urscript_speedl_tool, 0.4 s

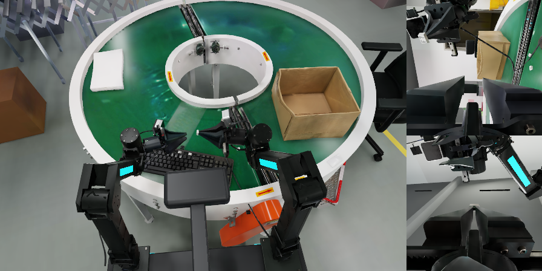R -22 667 470, -99 -16 3, 0 -18 -98, 4. L -93 745 510, 95 1 30, 0 100 -4, 24. Camera 961, -2 82 57, 100 3 0

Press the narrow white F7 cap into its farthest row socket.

speedl(in_tool([0.001, -0.002, 0.000, 0.00, 0.00, 0.01]), a=5) # right
rq_move(255) # right
speedl(in_tool([0.000, 0.001, 0.000, 0.00, 0.01, 0.00]), a=5) # left
rq_move(181) # left
